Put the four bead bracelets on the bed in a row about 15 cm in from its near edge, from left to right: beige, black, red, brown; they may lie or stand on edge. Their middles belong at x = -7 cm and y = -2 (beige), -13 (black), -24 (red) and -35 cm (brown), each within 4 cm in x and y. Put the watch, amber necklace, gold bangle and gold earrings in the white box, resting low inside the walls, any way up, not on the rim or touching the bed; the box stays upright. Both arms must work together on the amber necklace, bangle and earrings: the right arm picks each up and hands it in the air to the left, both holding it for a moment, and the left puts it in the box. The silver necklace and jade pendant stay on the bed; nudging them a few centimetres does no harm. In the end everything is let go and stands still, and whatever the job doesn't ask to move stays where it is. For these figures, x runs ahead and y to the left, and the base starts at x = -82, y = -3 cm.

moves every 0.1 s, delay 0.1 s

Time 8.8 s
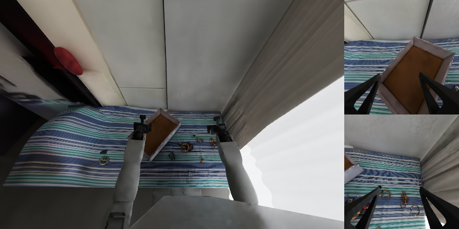C554 R590684359510563577598482501089e582649208 L443681362491563577599515499089e450649211 E500553

B506501500
hold
hold
hold
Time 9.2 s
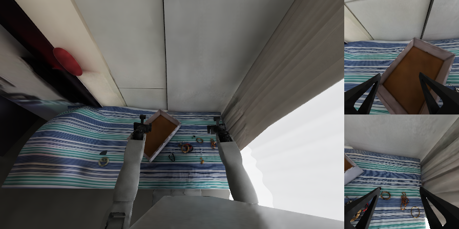C554 R590687358510563577598482502089e582653207 L443685360491563577599515499089e450653209 E500553

hold
L506506495499502500500
L511512490497503500500
L518520483495505500495
L522525479494506500495
L518523480494506500492
L516523480494506500490
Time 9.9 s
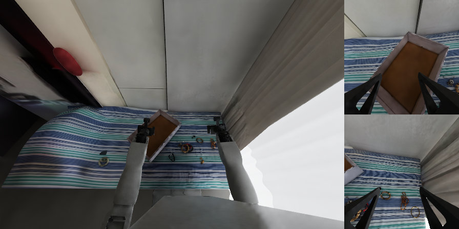C554 R590687358510563577598482502089e582653207 L451692355497567574599514492084e450653206 E500553

L517523480494506501491
L519526478494506501500
L514520483495505500500
L513520484495505500495
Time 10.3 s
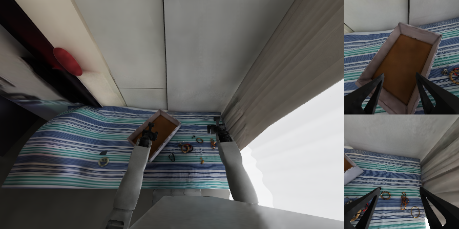C554 R590687358510563577598482502089e582653207 L459701347503572569598513482074e448652202 E500553

L515521482495505501495
L519524479494506501495
L516519483495505500500
L514521483495505500495
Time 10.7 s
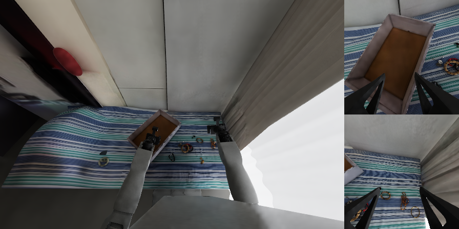C554 R590687358510563577598482502089e582653207 L466708341508577564596511474068e447652200 E500553

L514522483495505501493
L518525479494507501494
L515518484496505500500
L514518484496505500495
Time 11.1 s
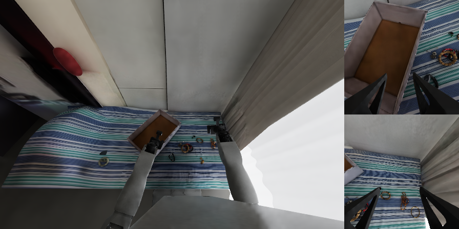C554 R590687358510563577598482502089e582653207 L473716334513581558594509466060e446652198 E500553

L514521482495505500500
L520526479494507500500
L514518485495504500500
L513518485496504501500
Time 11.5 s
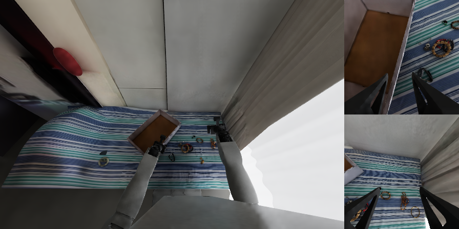C554 R590687358510563577598482502089e582653207 L480724327517584551591506459056e446652197 E500553

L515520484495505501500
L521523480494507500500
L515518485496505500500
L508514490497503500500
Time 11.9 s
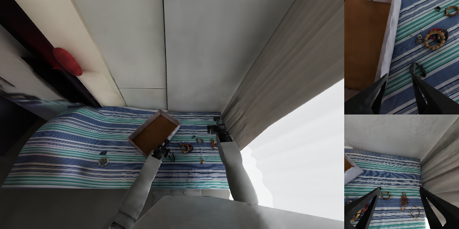C554 R590687358510563577598482502089e582653207 L488732320521588544587503452056e446652197 E500553

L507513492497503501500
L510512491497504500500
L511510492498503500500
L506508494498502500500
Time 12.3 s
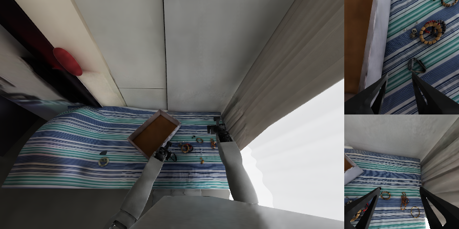C554 R590687358510563577598482502089e582653207 L491737316522589539585501448056e446652198 E500553

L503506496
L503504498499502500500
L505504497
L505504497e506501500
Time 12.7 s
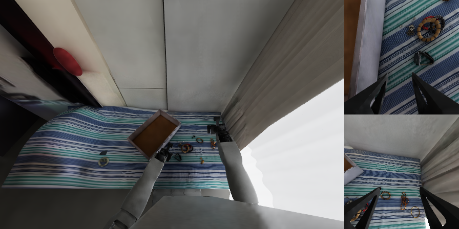C554 R590687358510563577598482502089e582653207 L493739314523590537584500446056e446652198 E500553

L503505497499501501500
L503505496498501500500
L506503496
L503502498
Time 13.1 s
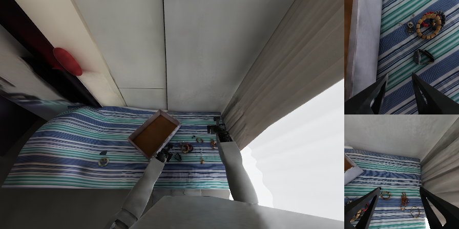C554 R590687358510563577598482502089e582653207 L493741313523591535583501445056e447652199 E500553

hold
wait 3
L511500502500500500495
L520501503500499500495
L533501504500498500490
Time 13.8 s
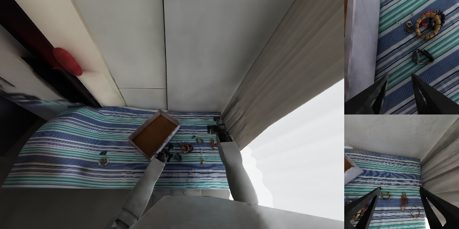C554 R590687358510563577598482502089e582653207 L496742313522591535584501445051e450652199 E500553

L541500504501498499490
L535500504500499499490
L527505503500499499494
L520510505
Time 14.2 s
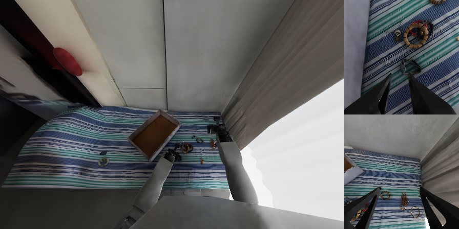C554 R590687358510563577598482502089e582653207 L509742314524591535584499446038e458653201 E500553

L510517503
L505521501
L500523501
L498523500
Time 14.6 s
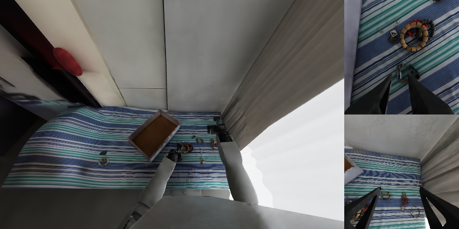C554 R590687358510563577598482502089e582653207 L512749315523591536585499447037e463653204 E500553

L500519501
L501517502
L500510502500499501495
L500503502500499501495
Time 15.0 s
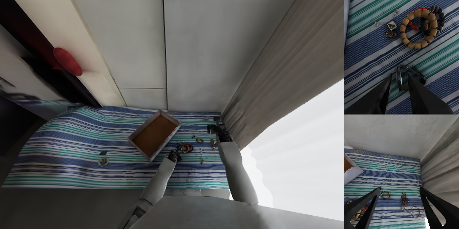C554 R590687358510563577598482502089e582653207 L512757315522591535585500447035e465653207 E500553

L501499501501500500490
L500499501501500500490
L499499501500500500490
L499500500500500500490
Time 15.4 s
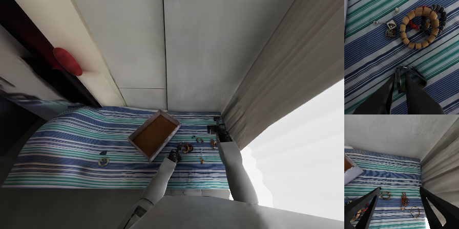C554 R590687358510563577598482502089e582653207 L512757315522591536585500447022e466653208 E500553

L499500500500500500490
L499500500500500501492
L499500500500500501494
L499500500500500500495
